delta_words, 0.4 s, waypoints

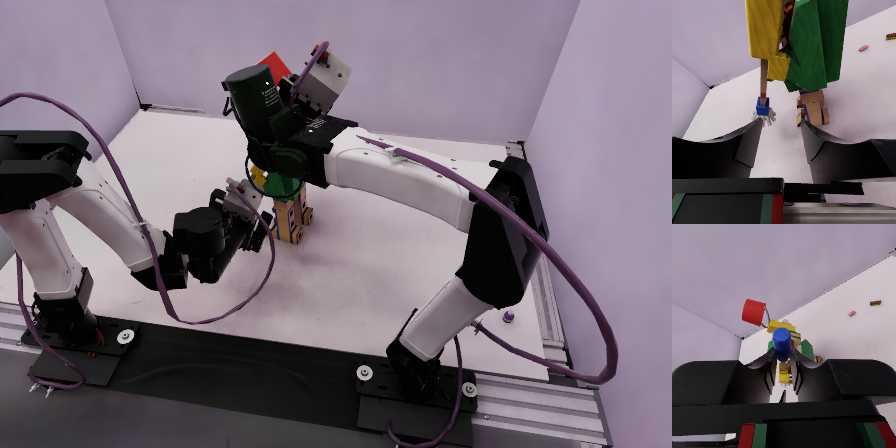R -66 388 648, 20 13 97, 81 53 -24, 22. L -172 601 631, 28 3 96, 90 34 -28, 61. Camera 727, 0 71 70, 100 0 0

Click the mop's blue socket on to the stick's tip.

R right 2 up 5 near 1 tipaway 0 close 10 L right 28 down 16 near 10 tipnear 5 ccw 1 tipright 11 open 1
